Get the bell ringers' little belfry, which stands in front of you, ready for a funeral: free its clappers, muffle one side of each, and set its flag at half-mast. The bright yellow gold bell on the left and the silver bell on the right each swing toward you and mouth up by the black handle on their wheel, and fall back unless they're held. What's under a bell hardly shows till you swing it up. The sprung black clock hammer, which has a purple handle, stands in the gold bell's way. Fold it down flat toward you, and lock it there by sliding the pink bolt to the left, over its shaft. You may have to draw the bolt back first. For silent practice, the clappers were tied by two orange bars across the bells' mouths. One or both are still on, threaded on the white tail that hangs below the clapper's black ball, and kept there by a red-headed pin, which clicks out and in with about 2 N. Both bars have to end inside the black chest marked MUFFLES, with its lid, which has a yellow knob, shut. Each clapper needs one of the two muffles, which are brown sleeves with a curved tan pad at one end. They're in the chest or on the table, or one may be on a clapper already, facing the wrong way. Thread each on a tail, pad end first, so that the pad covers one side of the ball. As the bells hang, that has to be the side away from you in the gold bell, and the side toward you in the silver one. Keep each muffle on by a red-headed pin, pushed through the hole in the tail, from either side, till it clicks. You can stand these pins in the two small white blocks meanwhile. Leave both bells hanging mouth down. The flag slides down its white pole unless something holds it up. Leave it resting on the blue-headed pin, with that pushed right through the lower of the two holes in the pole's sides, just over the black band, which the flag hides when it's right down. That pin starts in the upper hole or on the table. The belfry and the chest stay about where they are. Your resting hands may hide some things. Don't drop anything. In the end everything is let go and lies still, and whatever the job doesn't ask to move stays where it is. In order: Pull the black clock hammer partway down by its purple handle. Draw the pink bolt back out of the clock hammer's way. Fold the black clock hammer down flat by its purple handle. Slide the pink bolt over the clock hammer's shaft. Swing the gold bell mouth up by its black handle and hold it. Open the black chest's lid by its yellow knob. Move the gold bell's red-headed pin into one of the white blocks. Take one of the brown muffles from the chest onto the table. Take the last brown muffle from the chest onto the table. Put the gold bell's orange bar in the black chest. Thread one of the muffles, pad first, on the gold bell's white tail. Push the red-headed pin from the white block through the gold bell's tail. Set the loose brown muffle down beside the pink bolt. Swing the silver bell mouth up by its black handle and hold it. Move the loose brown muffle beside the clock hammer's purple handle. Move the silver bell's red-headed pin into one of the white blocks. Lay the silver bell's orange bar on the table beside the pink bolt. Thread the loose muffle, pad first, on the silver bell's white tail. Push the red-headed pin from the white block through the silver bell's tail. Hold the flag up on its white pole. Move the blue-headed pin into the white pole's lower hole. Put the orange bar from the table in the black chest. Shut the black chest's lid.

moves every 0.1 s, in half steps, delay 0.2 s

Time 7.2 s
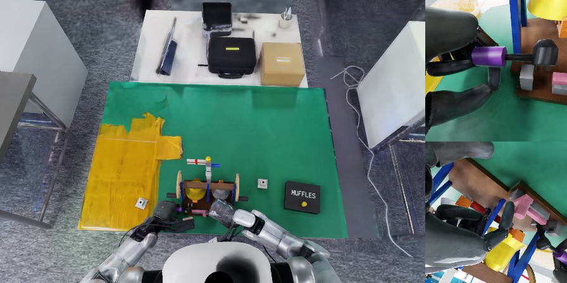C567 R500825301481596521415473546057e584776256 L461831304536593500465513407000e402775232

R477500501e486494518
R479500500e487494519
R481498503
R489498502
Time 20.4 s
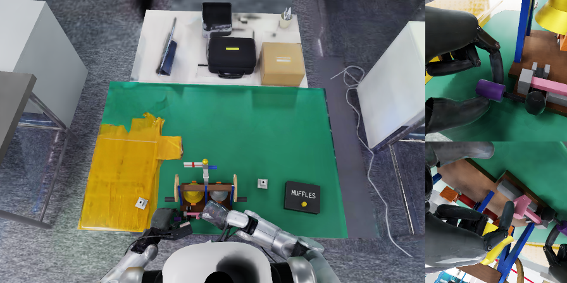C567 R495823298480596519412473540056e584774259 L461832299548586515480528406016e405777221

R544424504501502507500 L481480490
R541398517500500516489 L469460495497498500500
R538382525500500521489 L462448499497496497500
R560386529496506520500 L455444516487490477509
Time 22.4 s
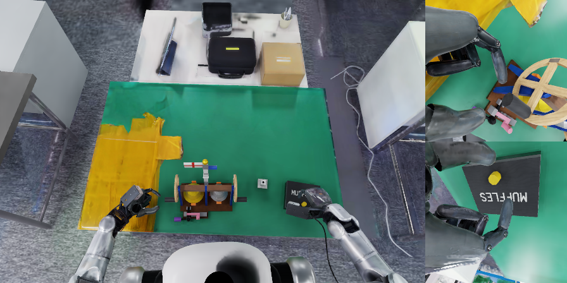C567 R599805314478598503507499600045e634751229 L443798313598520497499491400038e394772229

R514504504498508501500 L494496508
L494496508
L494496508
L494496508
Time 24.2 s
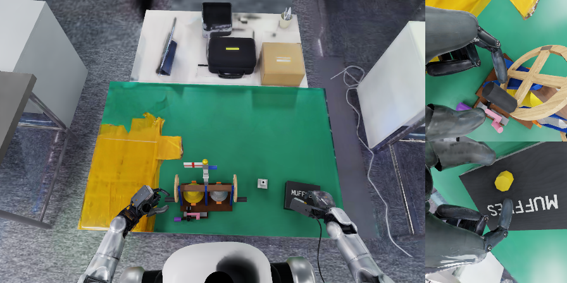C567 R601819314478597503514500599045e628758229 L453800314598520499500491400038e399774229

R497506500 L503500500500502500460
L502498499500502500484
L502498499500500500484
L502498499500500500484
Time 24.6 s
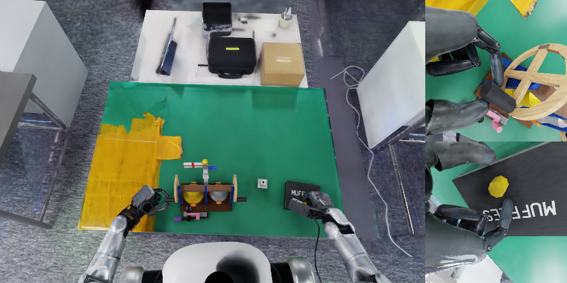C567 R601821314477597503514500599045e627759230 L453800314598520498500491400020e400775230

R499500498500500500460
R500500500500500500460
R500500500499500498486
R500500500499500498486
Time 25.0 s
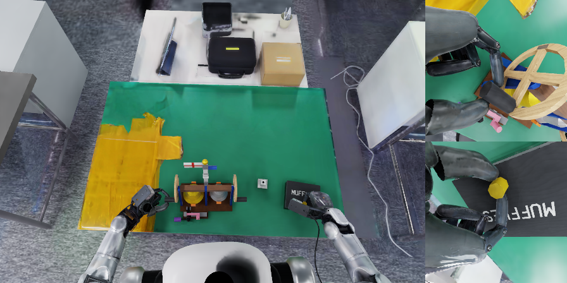C567 R601821314478597503514500599017e627759230 L453800314598520498500491400020e400774230

R500500500500500500486
hold
hold
hold
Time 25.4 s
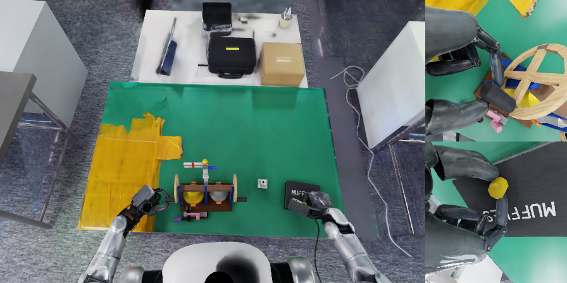C567 R601821314478597503514500599017e627759231 L453800314598520498500491400020e400774230

hold
R500492503490500501490 L501488502
R501484507481500503490 L501476504
R502476511474498504490 L501466510
R503472516470498505490 L500462516
R503470519469500504490 L501464523
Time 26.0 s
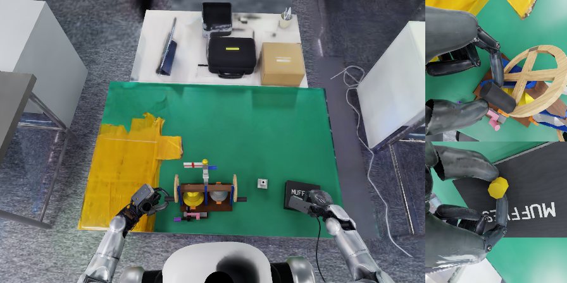C567 R601817316475596488513515598017e628758236 L453796315598520498500490400020e399774230

R504470520470500502490 L501466528
R504474523470500502490 L501470534
R504474526470500505490 L500474540
R505474527470500505490 L500482543
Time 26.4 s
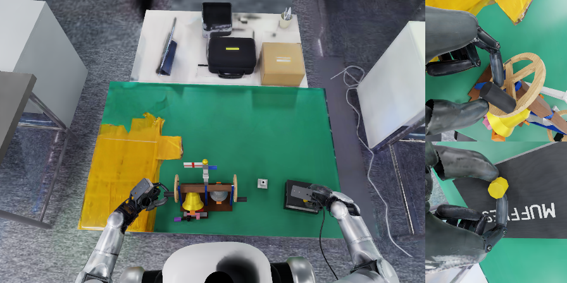C567 R601812319472590466511539591017e626756247 L453790320598521498500490400020e399774235

R504476529471502504490 L501490544
R504478531471502504490 L501498544
R504478531470500502490 L502504541
R504482529476500503490 L502514538
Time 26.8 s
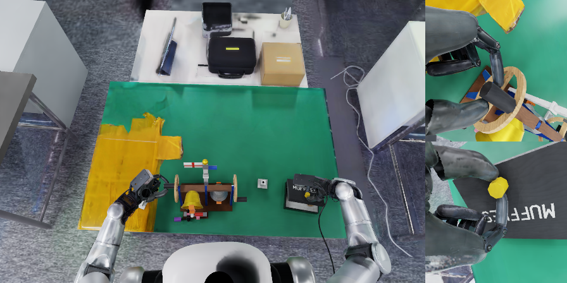C567 R602808322468580449510557582017e623753258 L453789328598520498500491400020e401773241

R503484524480500502490e480460563 L500520537
R500490516490502501490e495468537 L501526531
R502494509 L503530527
R504498502 L502530520
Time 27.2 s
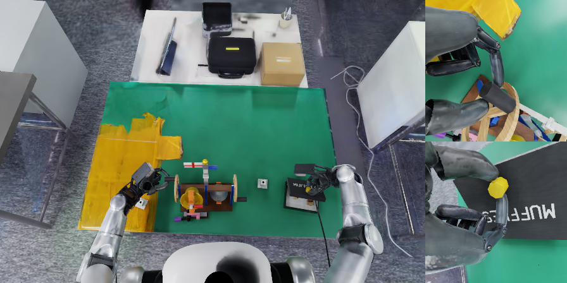C567 R602806327467571438509568573017e618749270 L453792335598520498500492400020e403772248

R503498500 L503528513
Re508486503 L502516506
Re508486503 L501506502
R506498500
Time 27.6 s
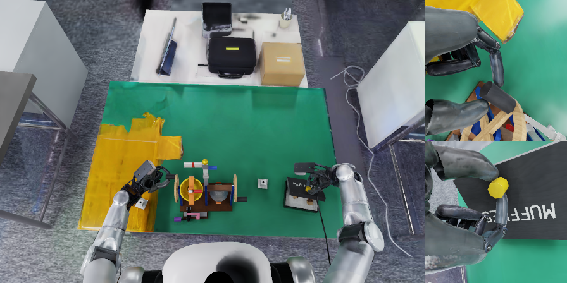C567 R602806327467571438509568573017e619747271 L453797338598520499500491400020e405771252

R504498502
R504498502
R503498500
hold
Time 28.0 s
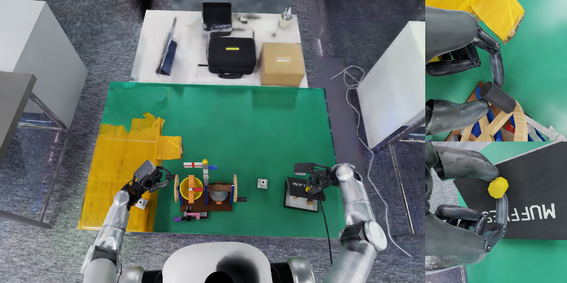C567 R602806327467571438509568573017e620746271 L453797338598520499500491400020e406771253

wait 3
R501498502500500500525
R501498502500500500525
R500498500500500500517
hold
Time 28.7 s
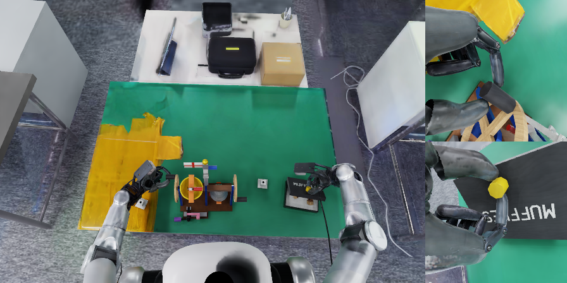C567 R603806327467571438509568573033e620746271 L453797338598520498500491400020e406771253

hold
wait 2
R505488512
R511476522
R508470525518496500525
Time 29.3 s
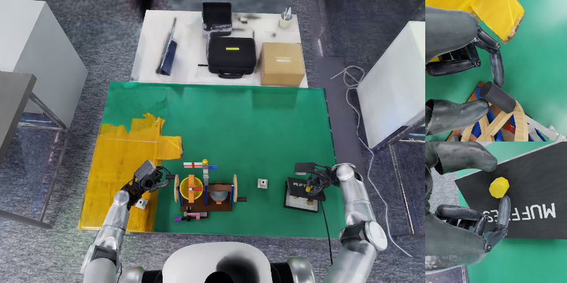C567 R604804328467571438510568573034e621745270 L453797338598520498500491400020e406771253

R504470520537492500525
R504482499556490494512e571492414
R498492486567490489500e576490390
R496500469569494482500
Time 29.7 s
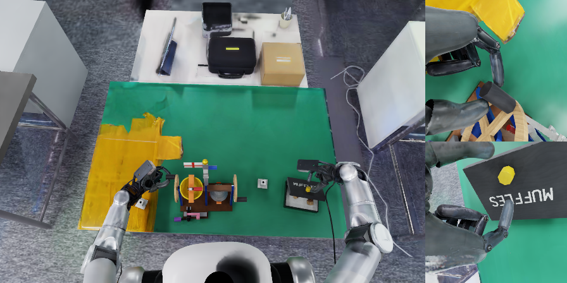C567 R603798333470586458507545589056e626744264 L453797338598520498500491400020e406771253

R493498471569498479500
R489494467569504482500
R485492468569510485500
R479506455568514483500
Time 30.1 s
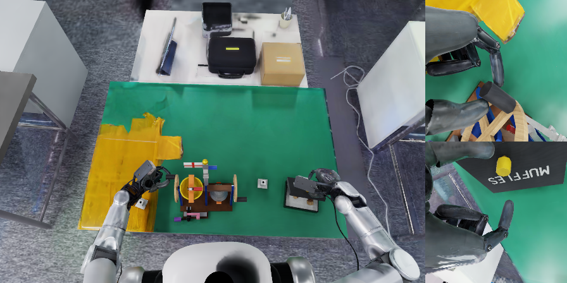C567 R602795330484598511510490599056e636743244 L453797338598520498500491400020e406771253

R472520447566516482500
R467538441555516481500
R470546444548516482500e423606421
R481548479526510490500e423596440
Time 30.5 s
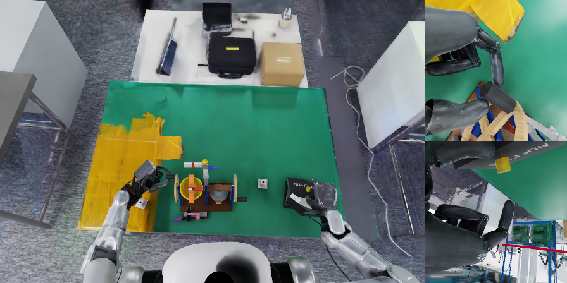C567 R598796321505577563513437576056e632752231 L453797338598520498500491400020e406771253

R497554505507508502500
R504526531
R503514537
R505490539e473524505
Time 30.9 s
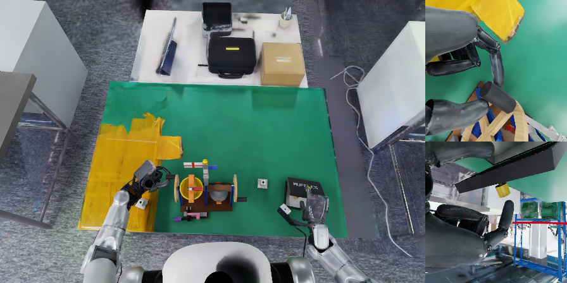C567 R597804322509572569515431570056e623763225 L453797338598520498500491400020e406771253

R502472538e475520498
R505466539
R504468541
R506468546e480514520
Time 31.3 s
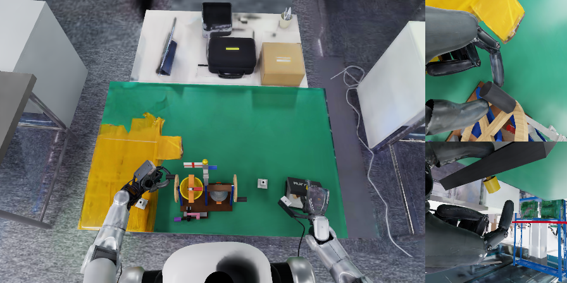C567 R598800330509572568515431571056e619767229 L453797338598520498500491400020e406771253

R507470547e475518520
R505480549
R505482551
R507488553
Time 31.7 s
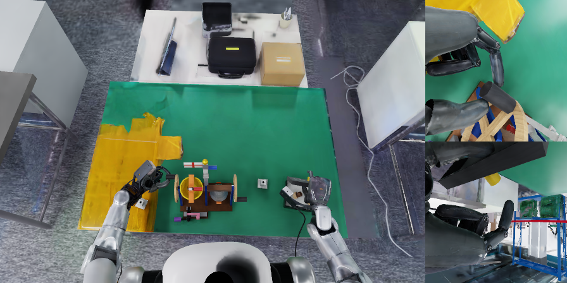C567 R600796339509572569515431571056e616768233 L453797338598520498500491400020e406771253

R505492554
R503498546
R502498538e477508531
R499500520e483508517
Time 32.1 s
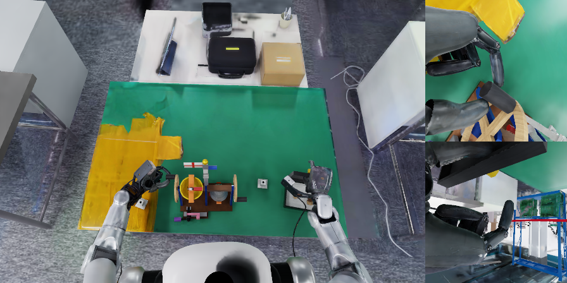C567 R601794349510572569515430570056e614769241 L453798338598520498500491400020e406771253

R498500507
hold
hold
hold
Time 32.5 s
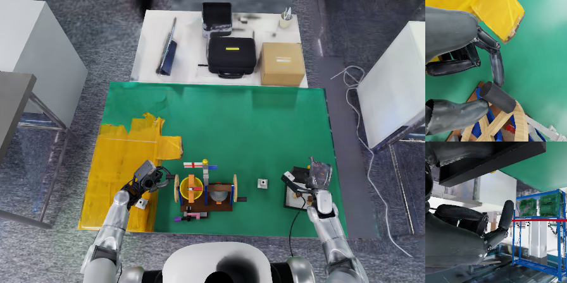C567 R602794351509572569515430570056e612769244 L453798338598520498500491400020e406771253

hold
R494498502e504496505
R490494506502498499500e519484513
R491492505e534470521
R501496502e543462521
R510502496499500498500e540462518
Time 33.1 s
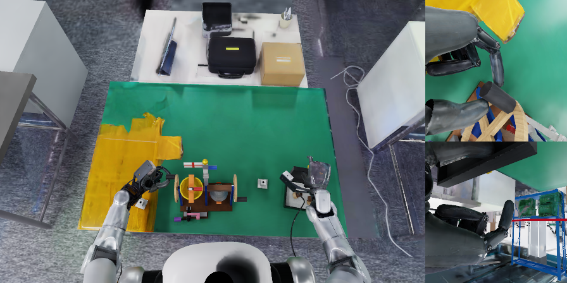C567 R600794352509571570515430570056e615767246 L453798338598520498500491400020e406771253

R514504495e528472513
R510502499e512488505
R506502500
R500500500
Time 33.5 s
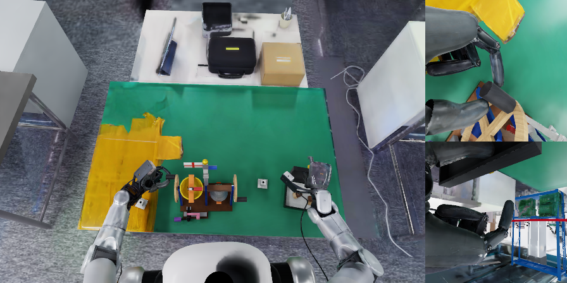C567 R601794351509572569515430570056e621762248 L453798338598520498500491400020e406771253

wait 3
R498490483
R496478469
R491466447
R485456431498500501500e527490434
